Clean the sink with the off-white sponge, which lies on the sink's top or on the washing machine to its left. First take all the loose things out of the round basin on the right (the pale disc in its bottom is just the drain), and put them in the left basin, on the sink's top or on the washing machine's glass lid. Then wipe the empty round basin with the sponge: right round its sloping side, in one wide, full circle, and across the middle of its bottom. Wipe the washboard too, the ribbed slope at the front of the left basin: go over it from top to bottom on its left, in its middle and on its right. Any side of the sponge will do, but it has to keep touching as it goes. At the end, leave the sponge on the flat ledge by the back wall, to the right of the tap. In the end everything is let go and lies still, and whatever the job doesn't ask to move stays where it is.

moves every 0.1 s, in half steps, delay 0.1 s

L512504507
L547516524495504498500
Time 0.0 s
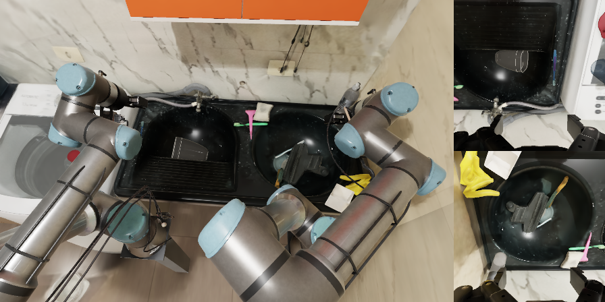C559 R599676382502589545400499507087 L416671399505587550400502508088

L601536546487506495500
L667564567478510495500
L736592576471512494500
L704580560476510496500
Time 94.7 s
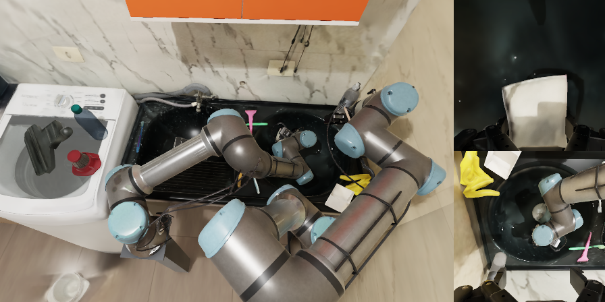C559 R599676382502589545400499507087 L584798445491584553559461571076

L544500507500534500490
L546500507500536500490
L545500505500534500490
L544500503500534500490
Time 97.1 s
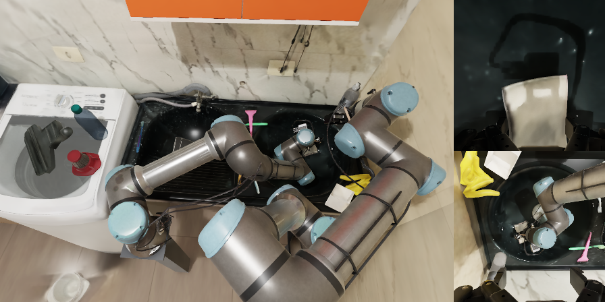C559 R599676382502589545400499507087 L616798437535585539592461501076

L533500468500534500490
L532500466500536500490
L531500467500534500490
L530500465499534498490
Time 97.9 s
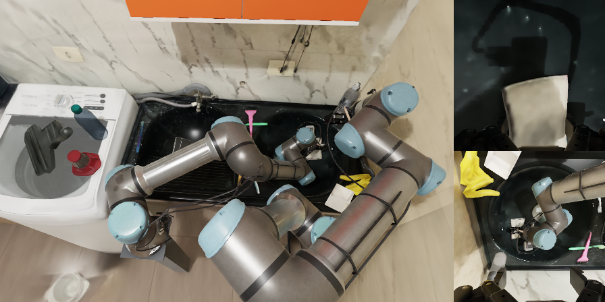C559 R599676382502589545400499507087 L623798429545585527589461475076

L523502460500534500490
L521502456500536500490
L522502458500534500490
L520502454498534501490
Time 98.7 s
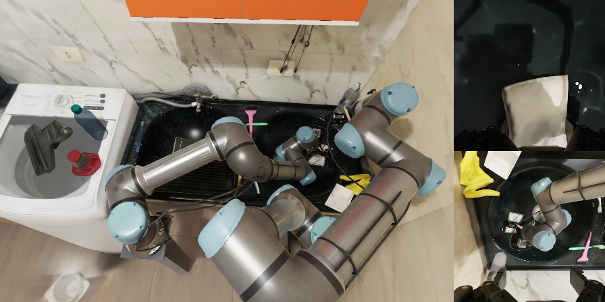C559 R599676382502589545400499507087 L628798419550586513578461451076

L512500452500536500490
L510500448500536500490
L509500451500534500490
L507500450498534501490
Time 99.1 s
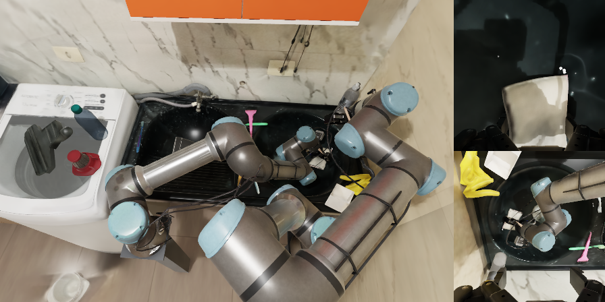C559 R599676382502589545400499507087 L629798413552586505570461441076

L504498449498536501490
L503498447498536501490
L502498450498534501490
L499498449500534500490
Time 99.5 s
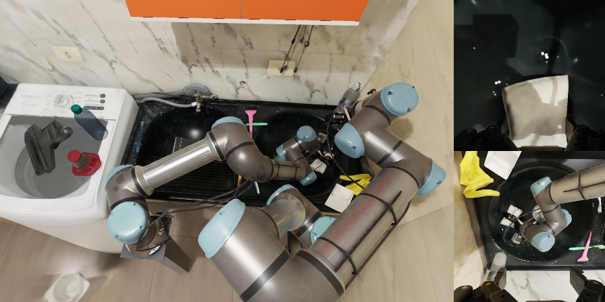C559 R599676382502589545400499507087 L630799408551586497561461431076

L498498450500536500490
L497498448500536500490
L496498451500534500490
L495498453498532501490
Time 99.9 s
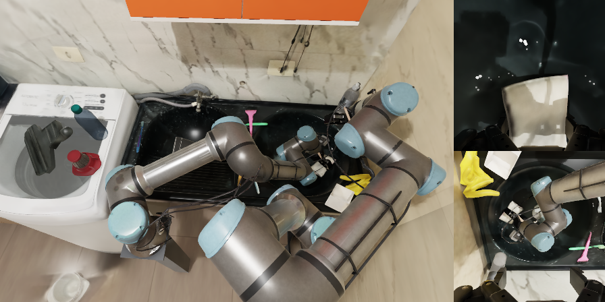C559 R599676382502589545400499507087 L630799401550586489549461422076

L492498457498530501490
L493498459498528501490
L493498463500526500490
L493496468500522500490
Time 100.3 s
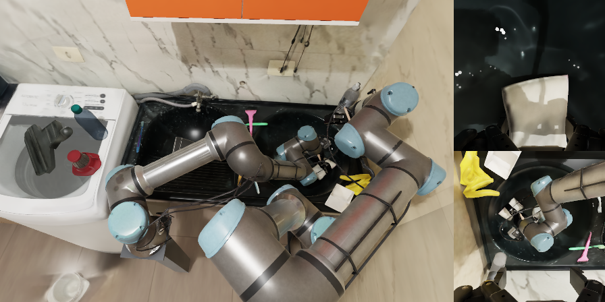C559 R599676382502589545400499507087 L629799397549586483541461417076

L494496470500520500490
L495496476500516500490
L494498478500516500490
L495498480501514502490
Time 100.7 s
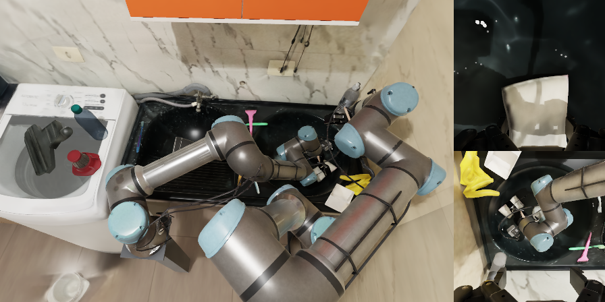C559 R599676382502589545400499507087 L628799394547586479534461414076

L493498481501514502490
L494498483501512502490
L495496485498512501490
L496496487498510501490
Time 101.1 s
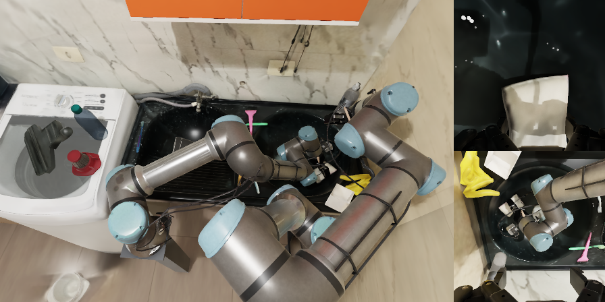C559 R599676382502589545400499507087 L627799392545586477529461412076

L496496487498510501490
L496496488500508500490
L497496490500508500490
L498496492500506500490
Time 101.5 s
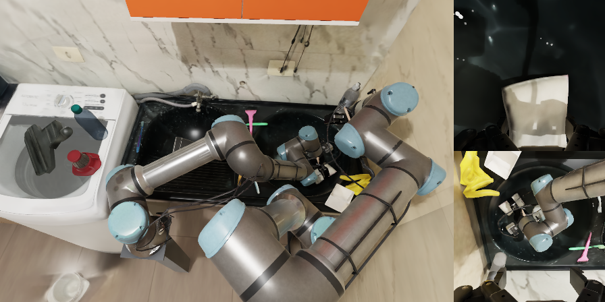C559 R599676382502589545400499507087 L626799390544586475525461412076

L497496490500506500490
L497496490500506500490
L497496490500506500490
L497496490500506500490
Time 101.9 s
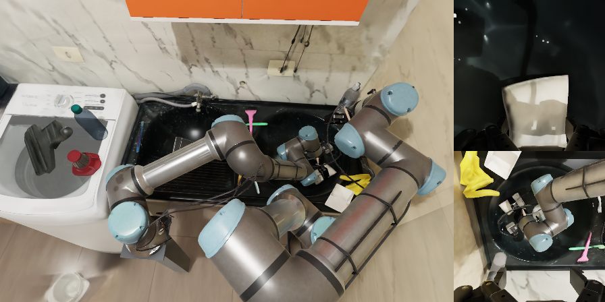C559 R599676382502589545400499507087 L626799389543586474523461411076

L497496490500506500490
L497496490500508500490
L497496490500508500490
L498496492500506500490
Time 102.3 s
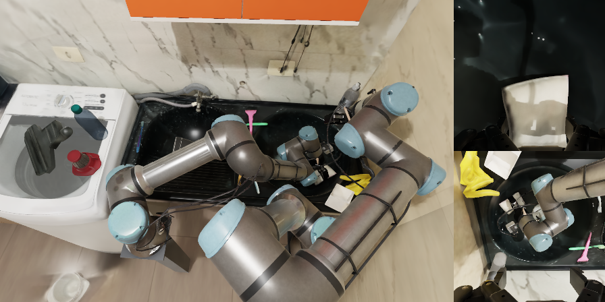C559 R599676382502589545400499507087 L625799388543586472521461410076

L499498494
L500498496
L501496497
L501496497
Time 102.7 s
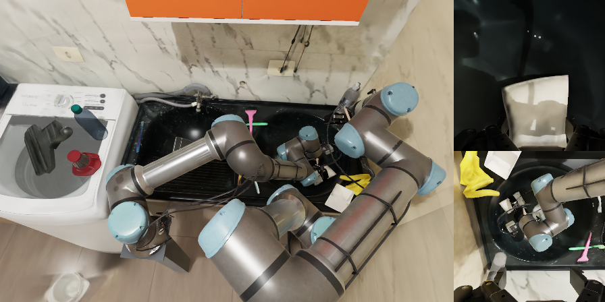C559 R599676382502589545400499507087 L625799388542586472519461410076

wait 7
L493502490500510500490
L486502480500518500490
L479502470500528500490
L477502467500530500490
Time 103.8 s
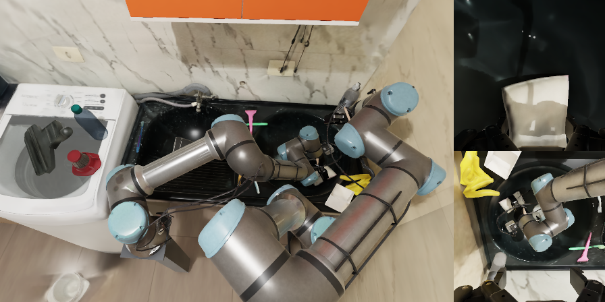C559 R599676382502589545400499507087 L625798386541586470516461409076

L473502464498532501490
L471502463499534503490
L468502462499536503490
L469502464501534502490
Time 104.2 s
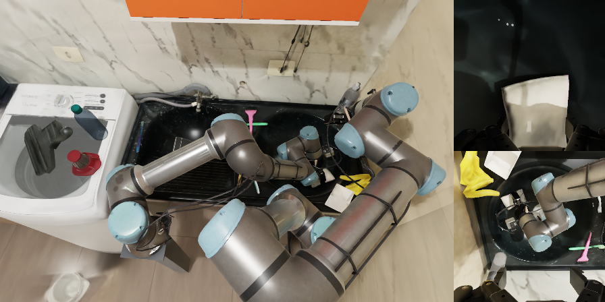C559 R599676382502589545400499507087 L622798382537586465504461408076

L466502463500534500490
L464502464500534500490
L463502465500536500490
L464502468501534502490
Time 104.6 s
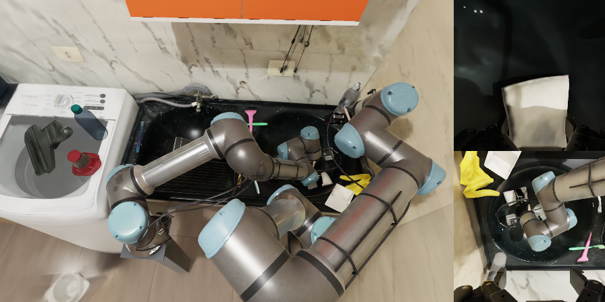C559 R599676382502589545400499507087 L618798378531586460491461408076

L463504469501534502490
L459504471499534503490
L457504472499536503490
L458502474498534501490
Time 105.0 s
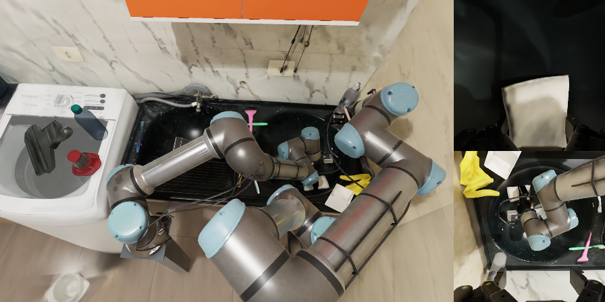C559 R599676382502589545400499507087 L614798374525586456478461411076

L458502474500534500490
L457502477500536500490
L455502477501536502490
L456502479501534502490
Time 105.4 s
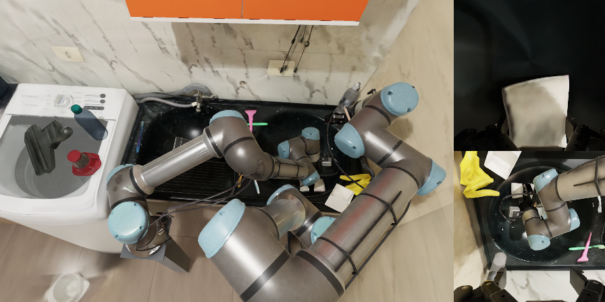C559 R599676382502589545400499507087 L609798371518586453465461415076

L453504481501534502490
L452504484501536502490
L450504485501536502490
L454502487501534502490
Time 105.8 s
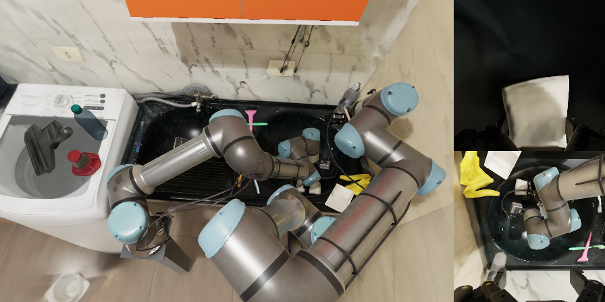C559 R599676382502589545400499507087 L604798369511587451453461421076

L452502488500534500490
L451502491498536501490
L449502492498536501490
L452504493501534502490
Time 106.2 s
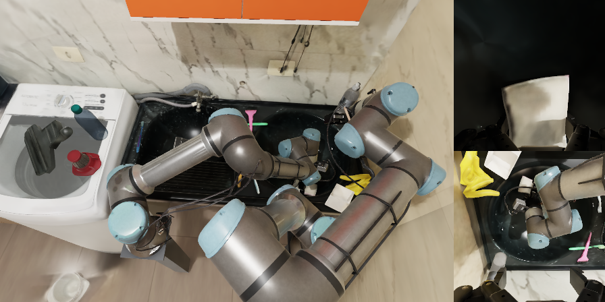C559 R599676382502589545400499507087 L598798368503587450442461428076

L451504495501534502490
L450502498501534502490
L448502499501536502490
L451502500501534502490
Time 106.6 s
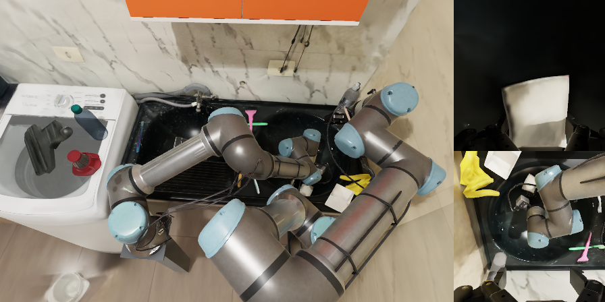C559 R599676382502589545400499507087 L592798367496587450433461437076

L450502502501534502490
L450502502501536502490
L449504505500536500490
L452504506500534500490
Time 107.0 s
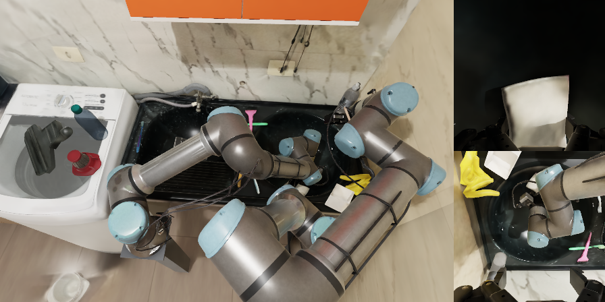C559 R599676382502589545400499507087 L587798367489587452424461447076

L451502509500534500490
L450502511501536502490
L449502514501536502490
L453502512501534502490
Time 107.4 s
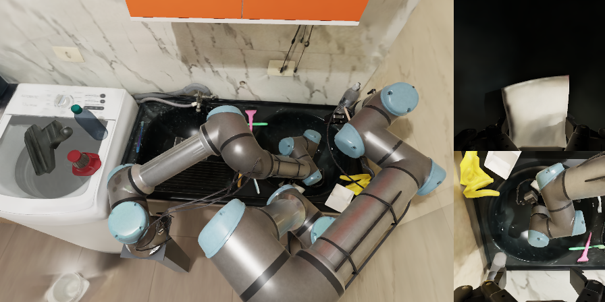C559 R599676382502589545400499507087 L581798368482587454417461459076

L452502515501534502490
L453502517501534502490
L452502519501536502490
L454502520501534502490
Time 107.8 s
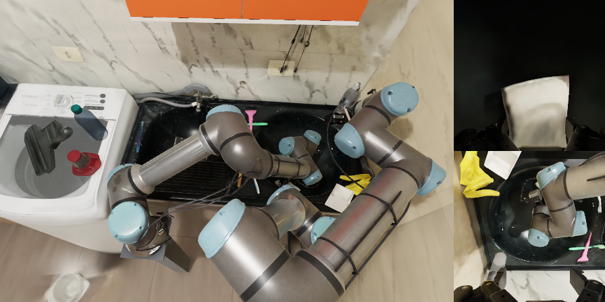C559 R599676382502589545400499507087 L575798370475587458412461473076

L455502522500536500490
L456502524500536500490
L455502527500536500490
L457504526501534502490
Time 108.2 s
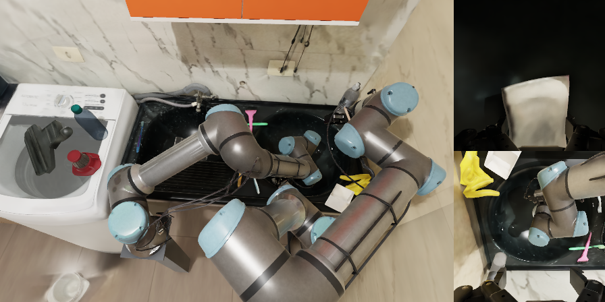C559 R599676382502589545400499507087 L571798372469587462409461484076

L458504527501534502490
L458504532501536502490
L459502534501536502490
L462502532501534502490
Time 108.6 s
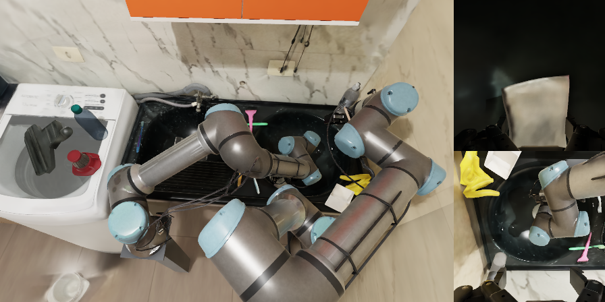C559 R599676382502589545400499507087 L566798376464587468408461499076

L461502535501534502490
L462502536503536501490
L463502538503536501490
L465502537503534501490
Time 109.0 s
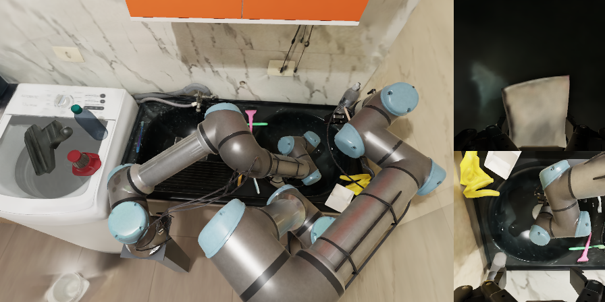C559 R599676382502589545400499507087 L562798379460587473409461511076

L468502538503534501490
L468502540500536500490
L469502542500536500490
L471502541500534500490
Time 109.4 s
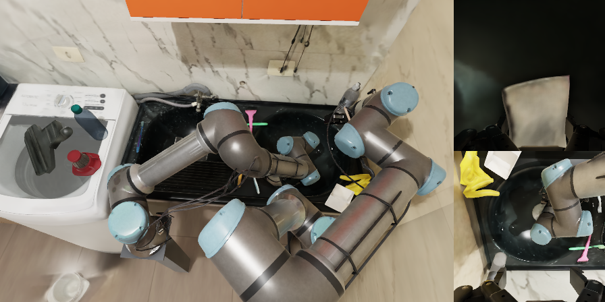C559 R599676382502589545400499507087 L558798384456588480411461523076

L472502543502534499490
L474502546503536501490
L475502548503536501490
L476502545503534501490
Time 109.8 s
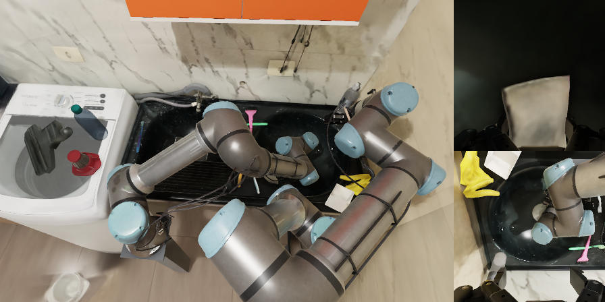C559 R599676382502589545400499507087 L556798388454588487415461536076

L478502546503534501490
L479502548502534499490
L481500552500536500490
L484500548500534500490
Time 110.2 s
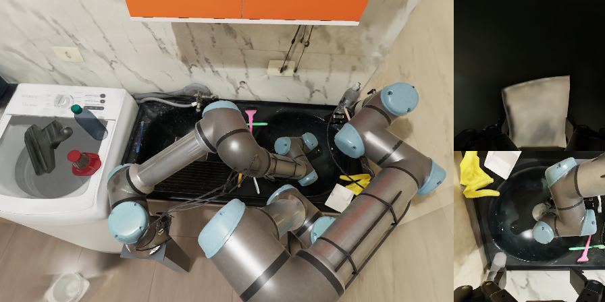C559 R599676382502589545400499507087 L554798394453588495421461548076

L485502550500534500490
L487502551502536499490
L488502553502536499490
L489502550502534499490
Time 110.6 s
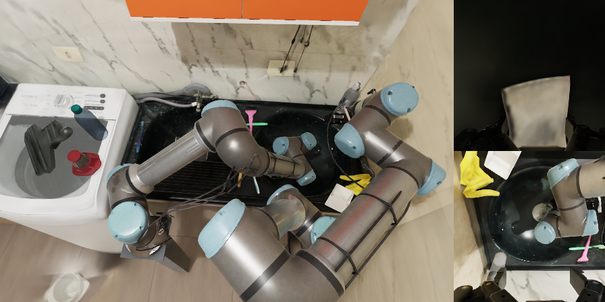C559 R599676382502589545400499507087 L552798399453588502429461559076

L492500551502534499490
L493500550502534499490
L495500554502536499490
L495502549500534500490
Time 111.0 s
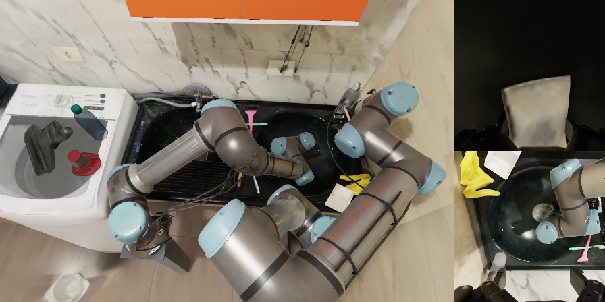C559 R599676382502589545400499507087 L552798405455589509438461568076

L497502548501532502490
L499502543501530502490
L509508531497520499490
L519514520494512496490
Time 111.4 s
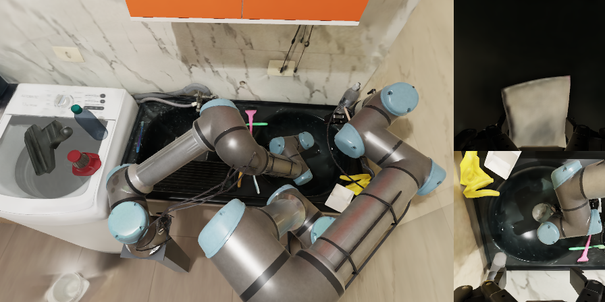C559 R599676382502589545400499507087 L552798410456589515448461576076

L527522509490504494490
L535524503489498492490
L537526498489496492490
L538528497489496492490
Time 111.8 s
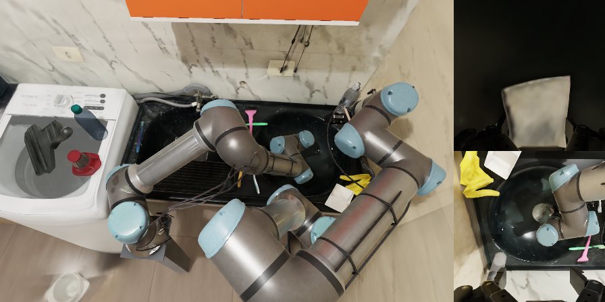C559 R599676382502589545400499507087 L555800412459590514450465579076

L539528494488496493490
L539528494487494491490
L530524497490496494490
L531522496490496489490
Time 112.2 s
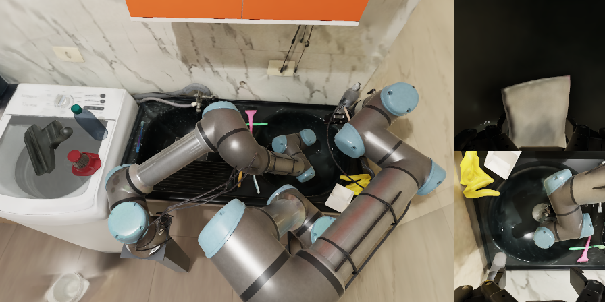C559 R599676382502589545400499507087 L561802411462592509447471580076

L531520496491498487490
L538520495492498484490
L539520494491498482490
L542520495492498479490
